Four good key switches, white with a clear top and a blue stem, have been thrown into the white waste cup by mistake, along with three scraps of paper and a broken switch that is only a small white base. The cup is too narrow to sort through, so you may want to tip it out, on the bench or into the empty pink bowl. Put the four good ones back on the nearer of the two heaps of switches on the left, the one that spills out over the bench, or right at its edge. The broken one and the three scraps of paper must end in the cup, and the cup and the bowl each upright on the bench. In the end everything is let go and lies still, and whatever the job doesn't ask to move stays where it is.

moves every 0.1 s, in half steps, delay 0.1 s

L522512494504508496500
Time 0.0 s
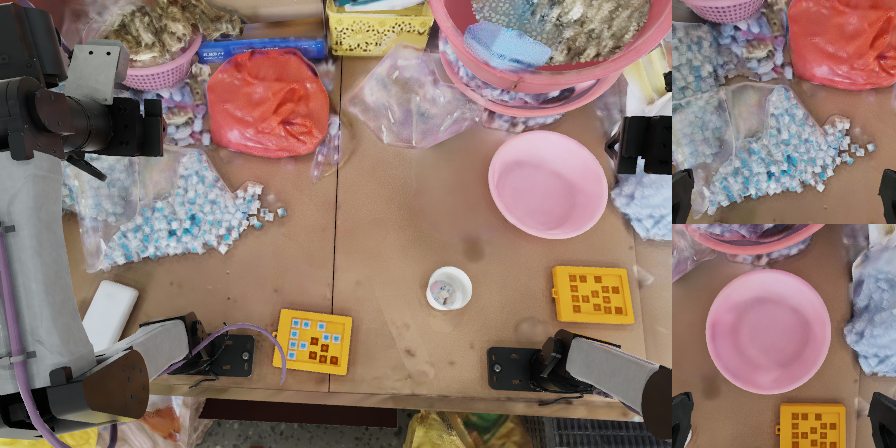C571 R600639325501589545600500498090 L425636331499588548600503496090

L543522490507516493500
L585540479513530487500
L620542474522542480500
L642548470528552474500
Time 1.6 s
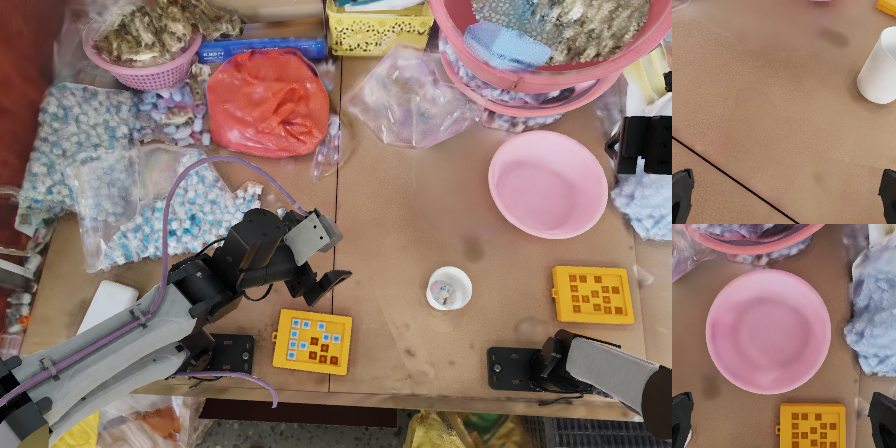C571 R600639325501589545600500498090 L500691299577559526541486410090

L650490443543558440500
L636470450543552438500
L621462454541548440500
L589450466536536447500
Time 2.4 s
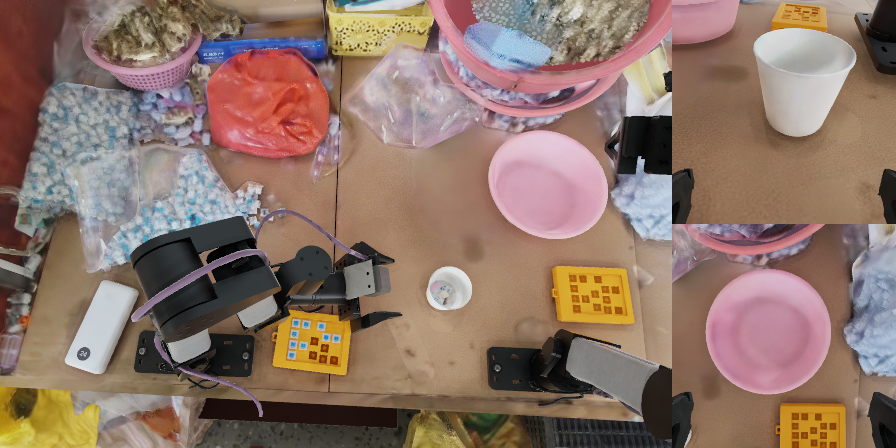C571 R600639325501589545600500498090 L522696289594533508509498400090

L513478493507508489500
L511484493505508492500
L509486493503506494500
L509488493503506494500
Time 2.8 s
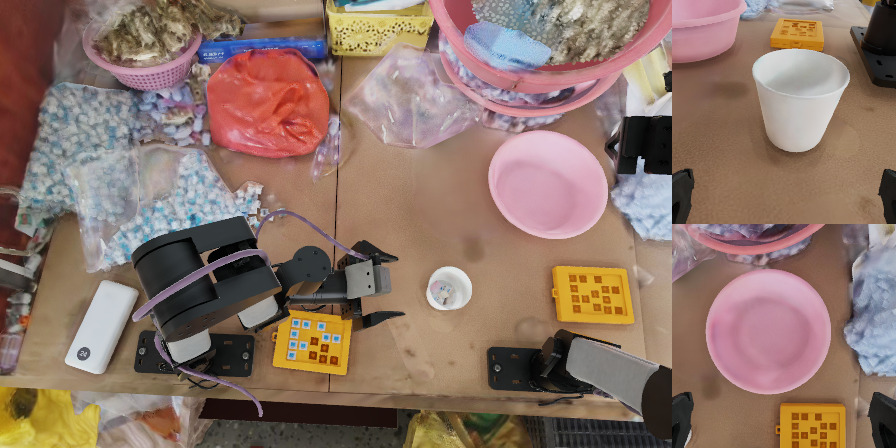C571 R600639325501589545600500498090 L523695289595531507508499400090

L510488495503506494500
L510488495503506494500
L510490495504506496500
L510492495504506496500
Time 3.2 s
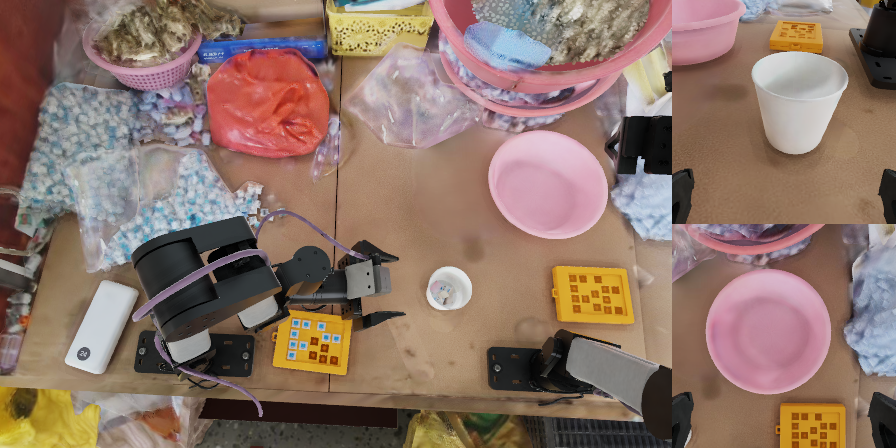C571 R600639325501589545600500498090 L523695289595531507508499400090

L510492495504506496500
L510492495504506496500
L510492495502506496500
L510492495502506496500
L508492495502504496500
L506494497
L506494497
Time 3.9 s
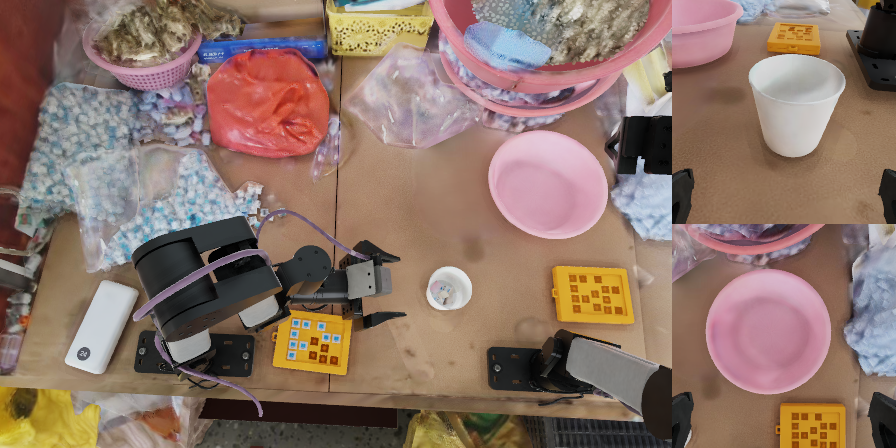C571 R600639325501589545600500498090 L523694289595530506507499400090

L506494497
L506494497
L506494497
L506494497
L506494497
L506494497
L506494497
L506494497
L504494498
L502496498
hold
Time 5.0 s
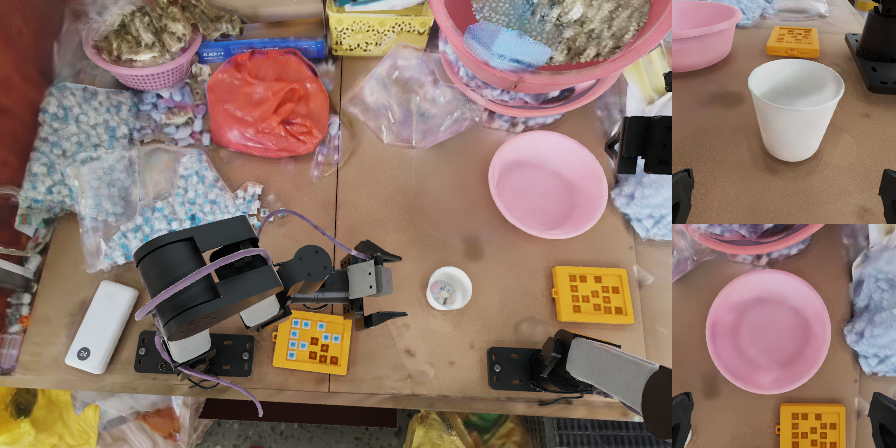C571 R600639325501589545600500498090 L524694288596529505506499400090

hold
L522504498
L544510496
L568518498
L579524503
L579524509500494500500
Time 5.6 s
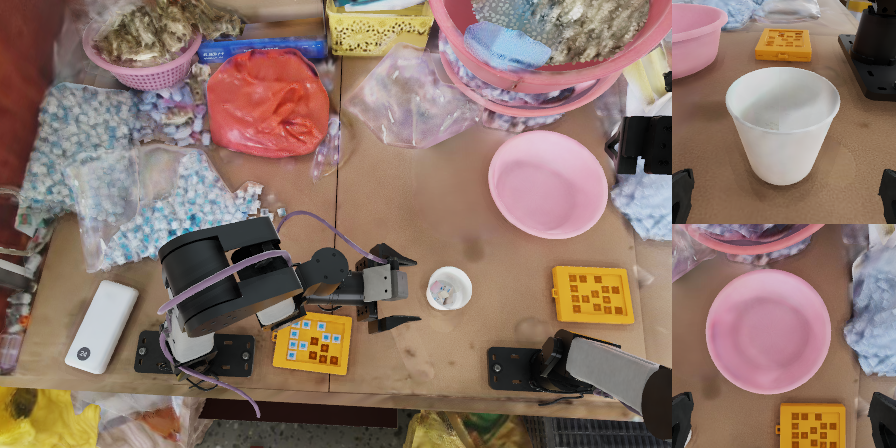C571 R600639325501589545600500498090 L534696287596528502502501400090

L575526510498492502500
L553524510496490504500
L535524509497490506500
L513522509495492508495
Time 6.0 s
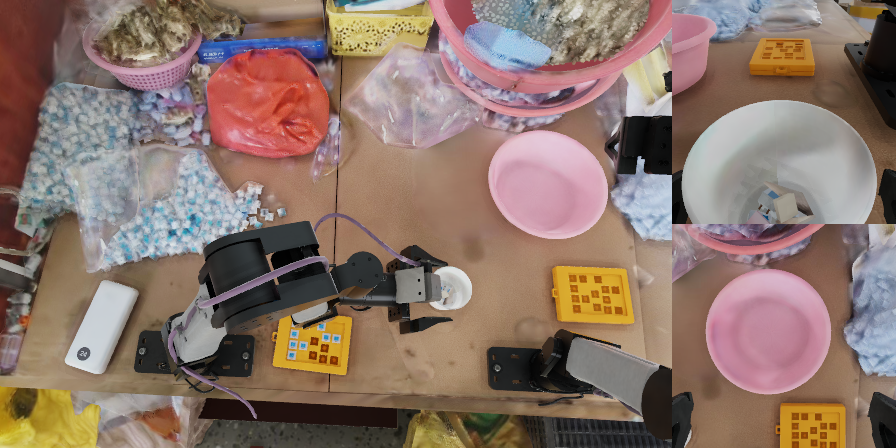C571 R600639325501589545600500498090 L545697287597525502502502400090

L503522510495492508495
L497518508495494508490
L497518508495494506490
L497516506497494506490
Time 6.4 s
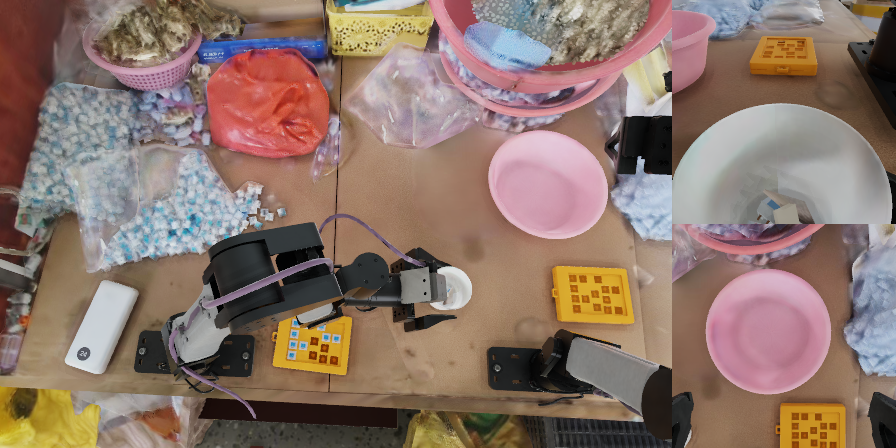C571 R600639325501589545600500498090 L546698287596527503502502400077

L497514506497494506490
L497514506497494506490
L497514506496494504490
L499514506496496504490
